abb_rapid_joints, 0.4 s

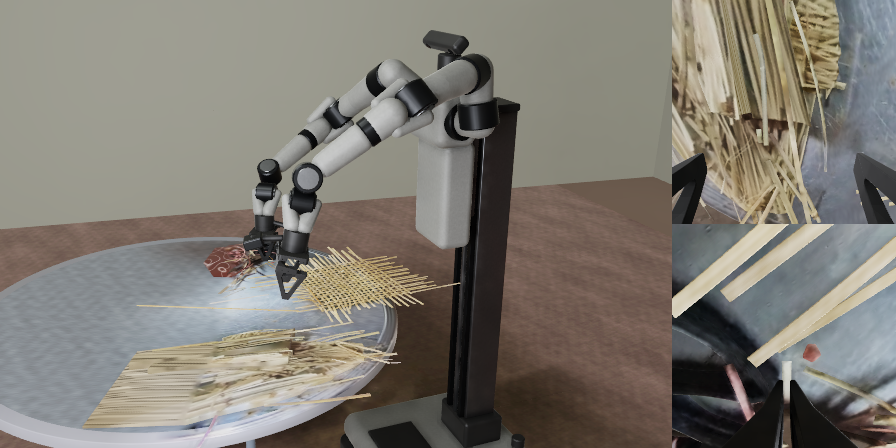R joints -36 52 -53 -85 -49 -32 -58, 420 -252 12, 0 0 -100, 53 85 0, 4. L joints -85 26 -108 -50 105 43 -12, 507 269 160, 20 -5 -98, -29 -96 -1, 89. Camera 910 1703 847, -32 -88 -34, -94 34 0
T_ROB_R: MoveAbsJ [-36.2,51.7,-53.1,-84.9,-48.6,-31.6,-57.5], vmax, fine, tool0;
T_ROB_R: g_MoveTo 3.7;
T_ROB_L: MoveAbsJ [-84.9,26.3,-107.8,-50.4,105.4,43.1,-11.6], vmax, fine, tool0;
T_ROB_L: g_MoveTo 88.7;

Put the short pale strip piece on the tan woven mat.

T_ROB_R: MoveAbsJ [-39.2,55.9,-54.7,-91.5,-43.8,-30.0,-60.1], vmax, fine, tool0;
T_ROB_R: g_MoveTo 1.6;
T_ROB_L: g_MoveTo 89.6;
